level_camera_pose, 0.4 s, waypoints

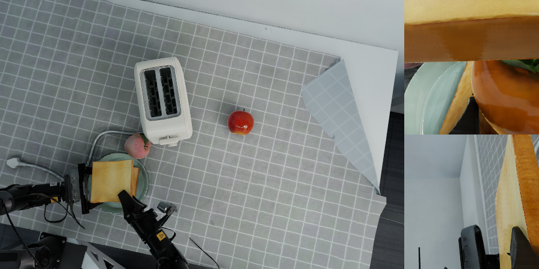R -203 796 -85, -62 18 76, 12 98 -13, 11. L -277 885 -63, 91 41 12, 14 -1 -99, 71. Camera 922, 1 99 10, 100 -1 0
R449699229438518576512598487011 L431721234591541512514499401071

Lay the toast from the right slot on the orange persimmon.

R447703226437516576506599484009 L431721234591541512513499401065
